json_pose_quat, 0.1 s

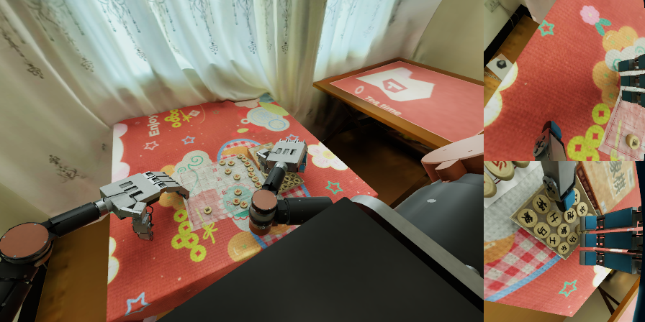R 481 -434 29, -15 -12 -98, -2 99 -12, 22, tips -98 -68 134, -92 -101 129, -67 -117 126, -41 -132 122. L 526 47 32, -3 24 -97, 78 -60 -17, 145, tips -104 36 147, -159 207 126, -127 221 126, -95 234 127. Base. Head -32 46. Camera 120 -32 613, 60 -36 -71, -52 -85 0
{"right": {"position": [0.481, -0.434, 0.029], "rotation": [0.074, 0.004, -0.995, 0.062], "gripper": 0.022, "thumb": [-0.098, -0.068, 0.134], "index": [-0.092, -0.101, 0.129], "middle": [-0.067, -0.117, 0.126], "ring": [-0.041, -0.132, 0.122]}, "left": {"position": [0.526, 0.047, 0.032], "rotation": [0.116, -0.892, -0.435, -0.038], "gripper": 0.145, "thumb": [-0.104, 0.036, 0.147], "index": [-0.159, 0.207, 0.126], "middle": [-0.127, 0.221, 0.126], "ring": [-0.095, 0.234, 0.127]}, "base": [0.000, 0.000, 0.000], "head": [-0.557, 0.802]}

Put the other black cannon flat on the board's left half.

{"right": {"position": [0.481, -0.434, 0.031], "gripper": 0.026, "ring": [-0.041, -0.132, 0.121]}, "left": {"position": [0.526, 0.047, 0.033], "rotation": [0.117, -0.892, -0.434, -0.038], "gripper": 0.144, "ring": [-0.095, 0.235, 0.127]}, "base": [0.000, 0.000, -0.001], "head": [-0.555, 0.801]}
